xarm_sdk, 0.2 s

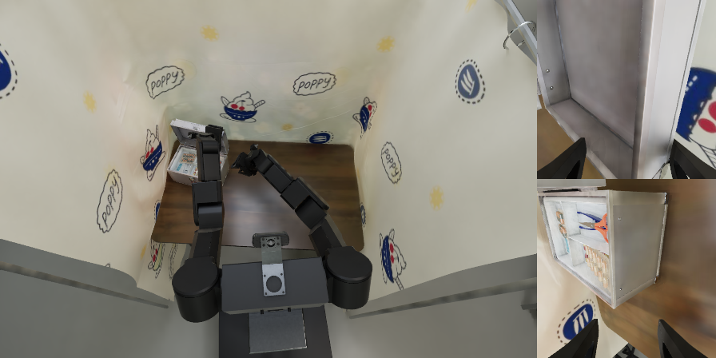R 561 122 173, 17 70 -70, -23 -66 -71, 44. L 688 188 260, 70 -27 -67, 63 -20 75, 63. Camera -112 20 1296, 48 -3 -88, -7 -100 0
right.set_servo_cartesian([560.8, 122.5, 172.9, -134.4, 3.0, -16.3])
right.set_gripper_position(373)
left.set_servo_cartesian([688.5, 187.9, 259.7, 131.7, 1.8, 70.3])
left.set_gripper_position(537)

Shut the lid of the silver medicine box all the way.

right.set_servo_cartesian([560.9, 122.4, 172.8, -134.4, 3.0, -16.3])
right.set_gripper_position(380)
left.set_servo_cartesian([652.6, 210.9, 258.1, 126.3, -0.3, 71.1])
left.set_gripper_position(426)
